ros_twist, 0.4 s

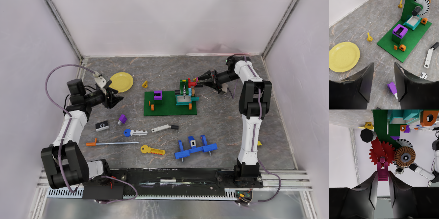R 461 -144 130, -2 87 -50, -100 -3 -1, 21. L 344 248 189, 62 -72 -30, -76 -65 -1, 40. Camera -160 0 962, 48 4 -88, 2 -100 -3

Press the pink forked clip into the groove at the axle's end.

right_twist: {linear: {x: 0.000, y: 0.000, z: 0.001}, angular: {x: 0.00, y: 0.00, z: 0.00}}
right_gripper: {position: 0.000}
left_twist: {linear: {x: 0.000, y: 0.000, z: 0.000}, angular: {x: 0.00, y: 0.00, z: 0.00}}
left_gripper: {position: 0.040}
